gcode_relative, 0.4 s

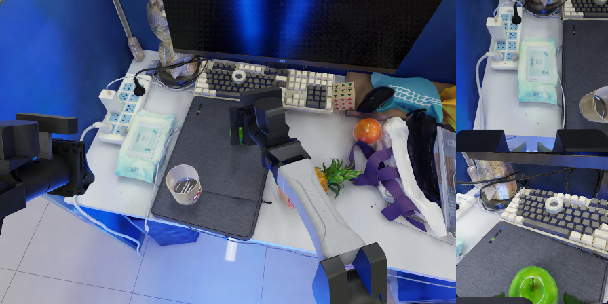R 599 35 88, 73 46 -50, 47 -87 -12, 74. L 337 331 206, 65 2 -76, 5 -100 1, 14. Camera 159 -20 763, 47 12 -88, 20 -98 -2

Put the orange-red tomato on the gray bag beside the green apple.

T1 G91 G1 X-13.8 Y-53.5 Z46.0 A-3.0 B-1.9 C-8.8 S73.9
T2 G91 G1 X0.0 Y0.0 Z0.0 A0.0 B0.0 C0.0 S13.8
